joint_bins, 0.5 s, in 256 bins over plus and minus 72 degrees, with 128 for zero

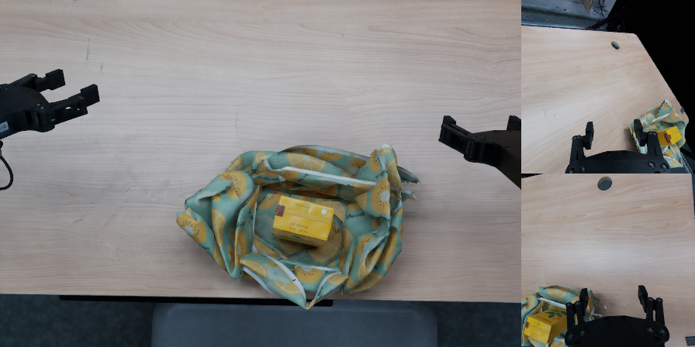R joints -14 24 0 -134 91 67 -60, 359 -179 189, 55 23 -81, 8 -97 -23, 70. L joints 8 27 -23 -104 -12 63 -69, 389 267 198, 51 -68 -52, -40 -73 56, 57. Camera 162 56 1071, 16 0 -99, 2 -100 0

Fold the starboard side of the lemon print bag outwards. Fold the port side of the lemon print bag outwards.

124 137 125 126 154 117 112 255 133 140 141 127 109 135 134 204
